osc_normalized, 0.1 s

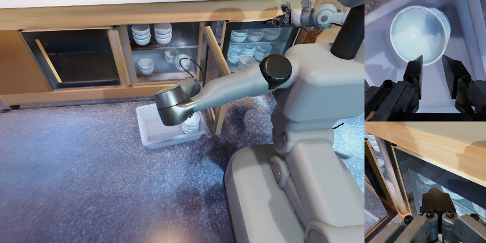R 574 6 625, 68 61 -41, 67 -74 0, 0. L 289 432 224, 26 -5 -97, -94 20 -26, 23. Camera -556 560 1198, 63 -6 -77, -10 -100 0

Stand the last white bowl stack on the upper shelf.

[0.000, 0.000, 0.000, 0.000, 0.000, 0.000, 1.00, -0.005, -0.001, -0.015, 0.000, 0.000, 0.000, 0.52]
